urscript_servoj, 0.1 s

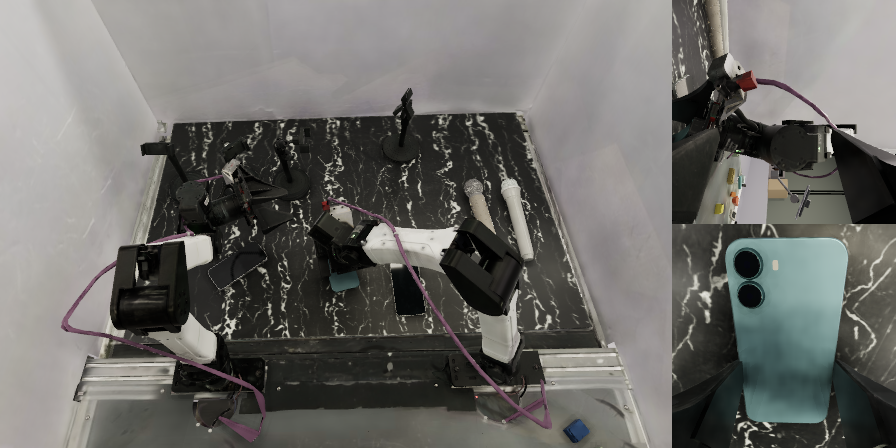R joints 55 112 73 -28 14 40, 252 30 30, 42 17 -89, 24 -97 -7, 71. L joints 3 92 35 55 71 -90, 320 151 213, 38 -93 0, 2 1 100, 90. Camera -176 27 962, 51 1 -86, -2 -100 -2
servoj([0.9674, 1.9468, 1.2735, -0.4900, 0.2529, 0.7028]) # right
rq_move(55) # right
servoj([0.0550, 1.6109, 0.6178, 0.9649, 1.2341, -1.5780]) # left
rq_move(0) # left

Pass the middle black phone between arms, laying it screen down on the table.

servoj([0.9741, 1.9584, 1.2519, -0.5180, 0.2810, 0.6790]) # right
rq_move(171) # right
servoj([0.0550, 1.6114, 0.6178, 0.9663, 1.2341, -1.5780]) # left
